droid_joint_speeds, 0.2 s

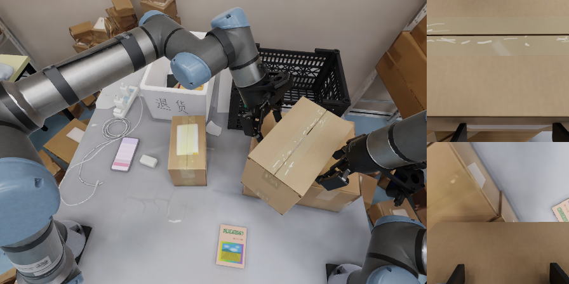R joints -25 -49 -120 -84 87 -172, 249 -295 350, 17 24 -95, -84 55 -1, 87. L joints -130 -112 -69 -85 57 82, 339 -155 352, -31 -47 -83, -84 54 0, 88. Camera -42 -47 902, 51 7 -86, 14 -99 0

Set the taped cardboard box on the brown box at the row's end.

[-0.05, -0.01, 0.00, 0.01, 0.01, -0.05, 0.00, -0.01, 0.00, -0.01, 0.04, 0.00, -0.04, 0.00]
